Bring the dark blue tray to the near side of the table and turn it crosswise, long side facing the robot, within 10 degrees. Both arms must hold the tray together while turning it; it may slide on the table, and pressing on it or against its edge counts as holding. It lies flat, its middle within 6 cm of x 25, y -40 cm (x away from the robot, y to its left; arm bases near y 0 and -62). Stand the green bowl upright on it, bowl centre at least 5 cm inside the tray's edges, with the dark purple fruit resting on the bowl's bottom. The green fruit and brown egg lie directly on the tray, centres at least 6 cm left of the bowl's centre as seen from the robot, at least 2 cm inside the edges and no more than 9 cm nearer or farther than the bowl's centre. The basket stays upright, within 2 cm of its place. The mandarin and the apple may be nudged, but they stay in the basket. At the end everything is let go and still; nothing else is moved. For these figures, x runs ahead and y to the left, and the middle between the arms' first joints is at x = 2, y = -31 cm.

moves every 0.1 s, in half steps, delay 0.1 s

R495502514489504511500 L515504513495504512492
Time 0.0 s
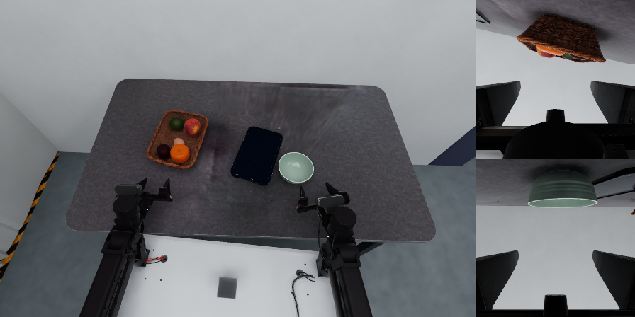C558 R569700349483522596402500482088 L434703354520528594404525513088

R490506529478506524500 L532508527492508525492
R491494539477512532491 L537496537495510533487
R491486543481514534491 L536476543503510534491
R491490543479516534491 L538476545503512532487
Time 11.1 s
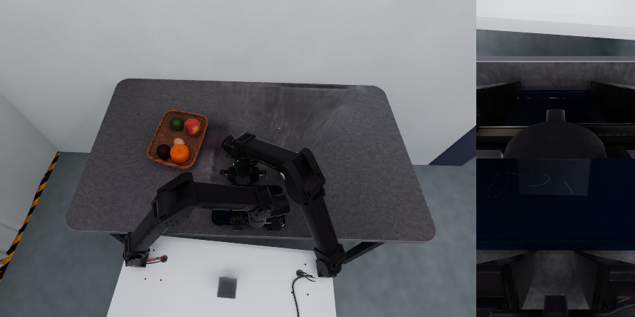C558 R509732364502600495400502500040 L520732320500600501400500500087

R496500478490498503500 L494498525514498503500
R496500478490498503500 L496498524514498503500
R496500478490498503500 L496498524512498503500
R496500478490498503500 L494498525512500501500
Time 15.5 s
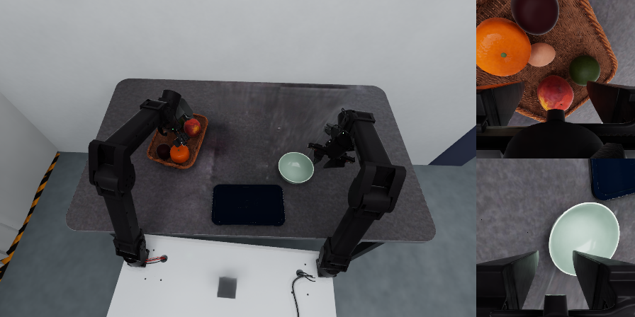C558 R577705370473596500406474520040 L441703408495591541440464572078

R504542520510500499500 L494498555503528494500
R504524520510500497500 L513502531501524490500
R506506522510502497500 L518510527501522490500
R508498519510502497500 L523514532503522490500
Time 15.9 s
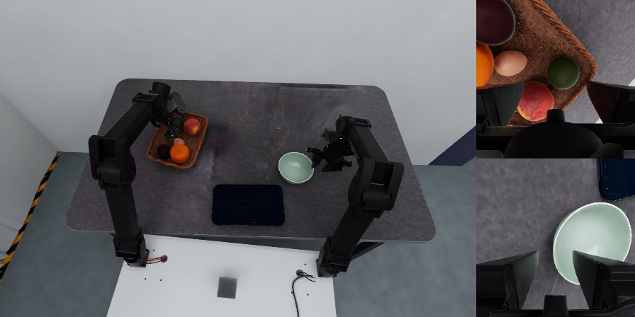C558 R577711370472596500406473519040 L434703417496590544449460576078

R507498515508502497500 L517518537503520490500
R509498515508502497500 L526510522503516488500
R509496515508502497500 L533512515503514486500
R507496511506502498500 L539516515501512484500
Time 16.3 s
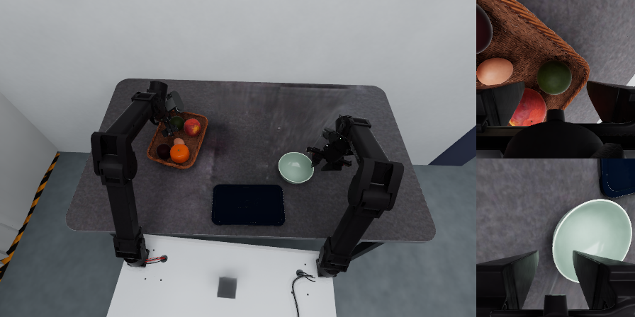C558 R577711371473596502406473519040 L431706422496589545453458578078

R504496506 L537522513499512484500
R504498504 L537518511499512484500
R504500504 L535512511501510486500
L537512511501510486500
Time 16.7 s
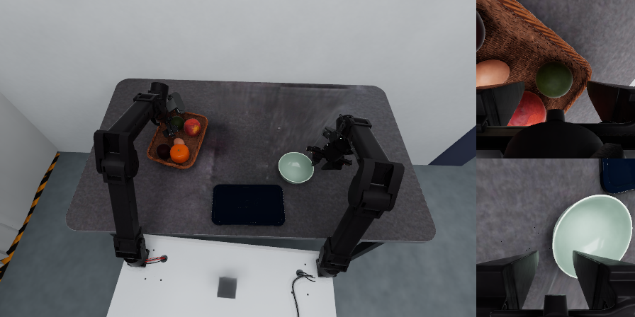C558 R578711372473596504406473519040 L432709424496589545454458579078

L537512511501510486500
L537512509501510486500
L535506507501510486500
L534504503501510486500
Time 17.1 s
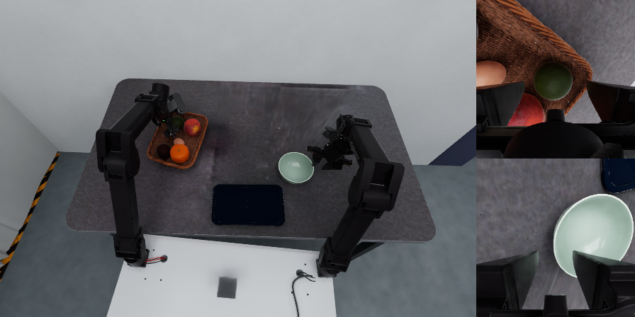C558 R578711372473596504406473519040 L432711425496589545454458578078

L536502501501510486500
L536502501499510486500
L534504499499510486500
L536504499499510486500
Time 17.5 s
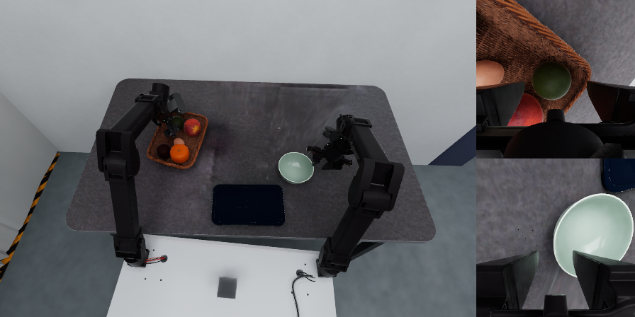C558 R578711373473596504406473519040 L432711426497589546455458578078

L530502500499508488500
L522502498499506490500
L512502499500504494500
L506502500
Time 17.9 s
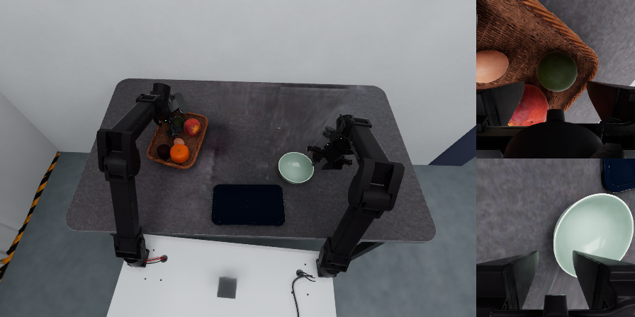C558 R578711373473596504406473519040 L436711426503589546455460580078

hold
hold
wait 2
R494520500 L501520512
R490536503 L502538522
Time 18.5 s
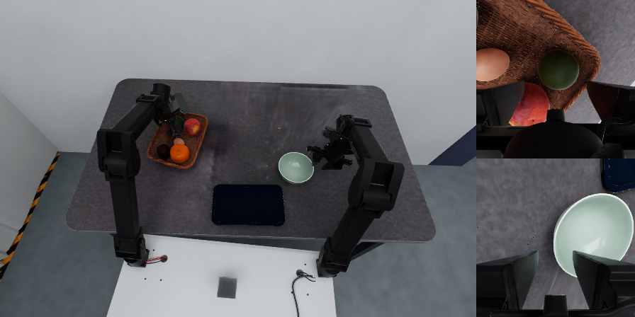C558 R578711373474596504406473519040 L436712426504589546455461580078

R490536501 L502534520
R490530501 L502522520
R492526501 L502514522
R492526501 L502518520
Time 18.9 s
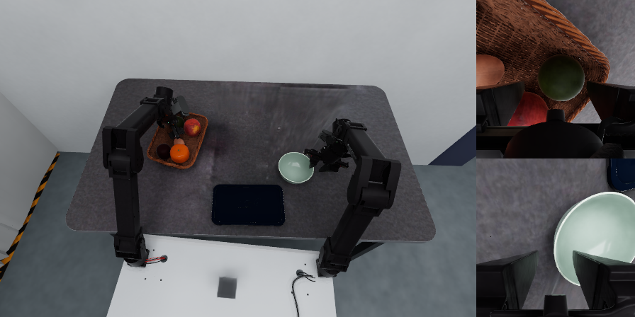C558 R577717373474596504406473519040 L437719429504589545455462581078

R494520500 L501518516
R494518498 L501512514
R496512496 L501504510
R496512496 L501504510
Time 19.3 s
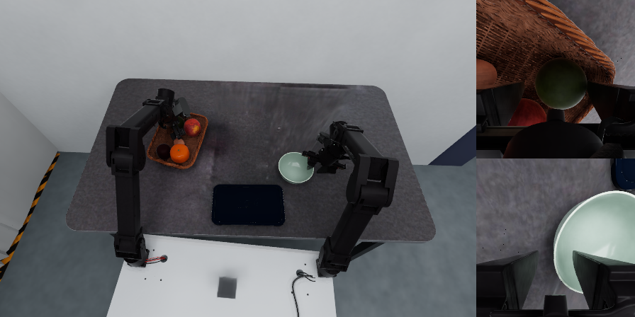C558 R576720374474596504406473519040 L437723431504589545455462581078

R496514498 L501506510
R496516498 L501510510
R496514496 L501510510
R496510496498498500460 L501504508500500500474
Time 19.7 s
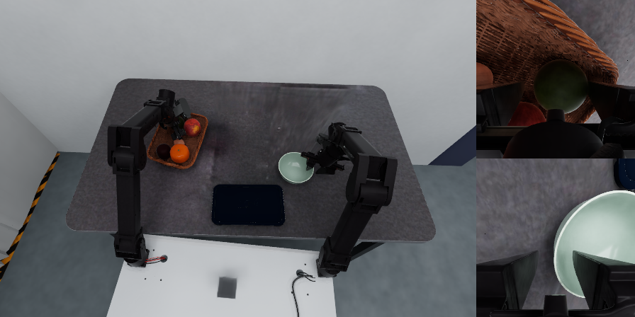C558 R575722374474596505406473519040 L437725432504589545455461581078

R496506496498498500460 L500498506500500500474
R498504496498500500475 L500498502500500500486
R498502496500500500495 L500500500500500500489
R498500496 L500498500500500500489
